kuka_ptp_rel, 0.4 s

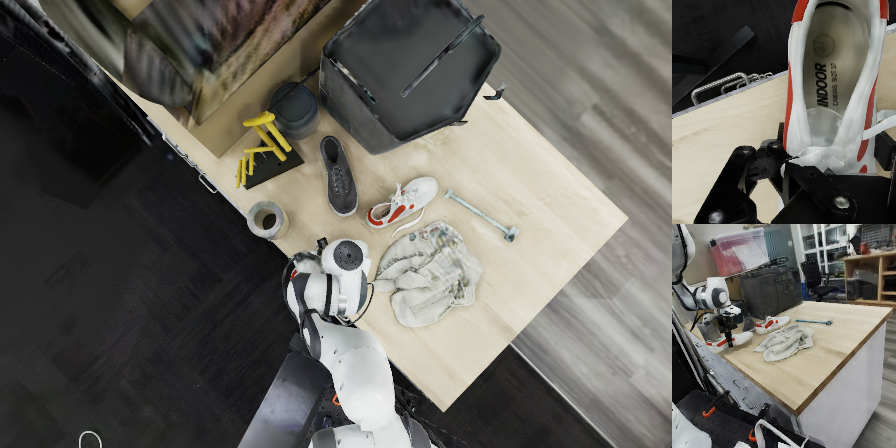R joints 16 29 14 -122 4 147 64, 471 303 41, -13 12 -98, 65 76 1, 74. Camera 485 278 1493, 7 3 -100, 44 -90 0

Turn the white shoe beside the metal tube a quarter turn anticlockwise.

PTP_REL {A1 -2.17, A2 0.46, A3 1.61, A4 1.12, A5 -3.92, A6 -3.56, A7 -13.40}
GRIP(35.6)
